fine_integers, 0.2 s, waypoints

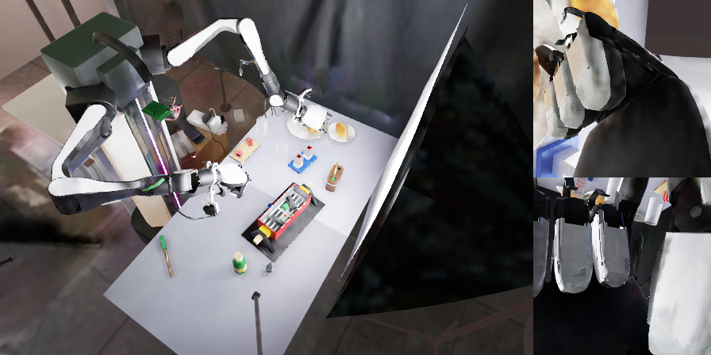R 370 -77 151, -36 21 -91, -53 -85 2, 20, tips 33 93 71, 35 46 76, 22 74 4, 40 70 -7, 51 71 -24. L 461 454 36, 0 0 -100, 100 9 0, 54, tips 33 -108 85, 35 -28 88, 20 -70 21, 33 -71 6, 48 -69 -7. Camera 799 -554 1161, -28 49 -83, 87 50 0
37038,-7720,15109,-28551,8304,6296,1960,3337,9254,7098,3515,4635,7552,2225,7433,446,3973,7023,-702,5128,7127,-2374,46095,45446,3613,-21180,-23161,29,5414,3312,-10796,8483,3487,-2766,8756,1955,-6994,2079,3280,-7074,618,4781,-6928,-724

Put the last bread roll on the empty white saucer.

37067,-7741,15111,-28555,8309,6284,2616,3341,9206,7086,3516,4701,7528,2225,7433,446,3973,7023,-703,5127,7127,-2375,46107,45503,3456,-21231,-23114,-35,6051,3312,-10793,8483,3492,-2805,8747,1956,-6994,2080,3282,-7074,620,4781,-6928,-724
